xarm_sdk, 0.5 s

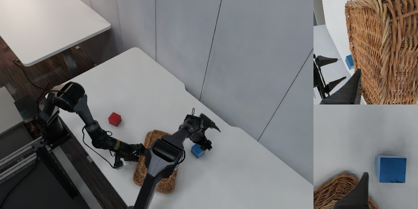R 463 -199 98, 29 -1 -96, -2 -100 0, 78. L 229 -72 65, 55 -62 -56, -29 48 -83, 98. Camera -86 -516 1121, 42 47 -78, 74 -67 0
right.set_servo_cartesian([463.2, -199.2, 97.7, -179.9, -16.6, -1.3])
right.set_gripper_position(669)
left.set_servo_cartesian([229.4, -72.1, 65.2, -124.0, 4.8, -141.7])
left.set_gripper_position(841)

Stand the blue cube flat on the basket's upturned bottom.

right.set_servo_cartesian([462.9, -204.5, 95.2, -180.3, -16.7, -1.6])
right.set_gripper_position(666)
left.set_servo_cartesian([215.0, -18.2, 108.4, -132.9, 0.8, -138.1])
left.set_gripper_position(850)
